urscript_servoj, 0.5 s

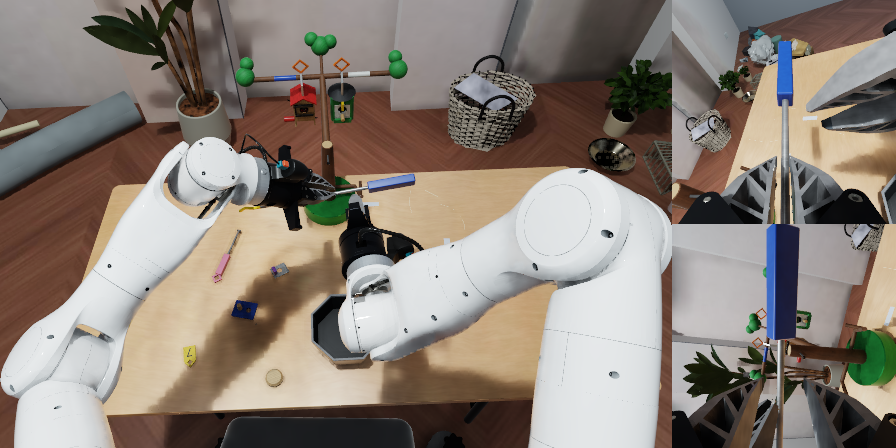R joints 27 -79 -56 -116 -96 -42 71, 529 -38 277, 98 10 -20, -18 -16 -97, 28. L joints 32 -56 -42 -80 -16 24 -56, 562 7 269, 32 -76 -57, -94 -16 -31, 6. Camera 5 -15 974, 57 1 -82, 1 -100 -1
servoj([0.4658, -1.3871, -0.9851, -2.0171, -1.6740, -0.7280, 1.2440]) # right
rq_move(167) # right
servoj([0.5644, -0.9787, -0.7393, -1.3935, -0.2723, 0.4185, -0.9843]) # left
rq_move(235) # left

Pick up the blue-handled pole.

servoj([0.4560, -1.4359, -1.0216, -1.9237, -1.6869, -0.6788, 1.1981]) # right
rq_move(164) # right
rq_move(255) # left
